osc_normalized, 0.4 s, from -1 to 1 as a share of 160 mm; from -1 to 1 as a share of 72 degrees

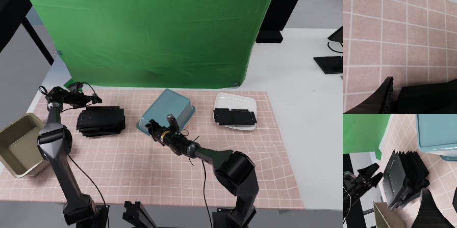R 360 72 139, 60 63 -49, -34 -36 -87, 29. L 535 403 95, 45 -33 -83, 1 -93 37, 99. Camera -101 -39 941, 56 1 -83, 2 -100 0

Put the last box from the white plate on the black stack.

[-0.011, -0.576, -0.022, -0.014, 0.010, -0.116, 0.24, -0.159, 0.072, 0.274, 0.135, -0.098, 0.045, -0.99]
